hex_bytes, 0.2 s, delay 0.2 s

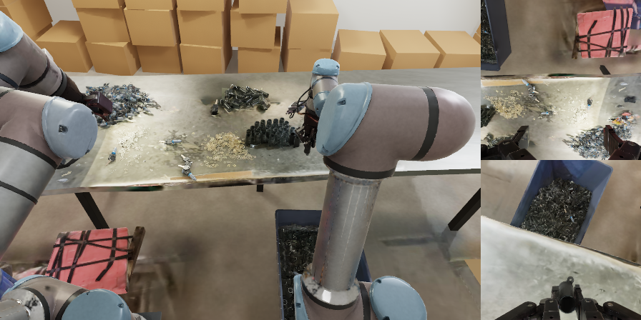R 254 771 826, 0 100 0, -92 0 -38, 20. L -352 450 569, 0 87 49, -100 2 -3, 88. Camera 873, 0 72 69, 100 0 0

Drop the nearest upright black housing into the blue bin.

ABE7788A3800800800FF3800800800800800800000
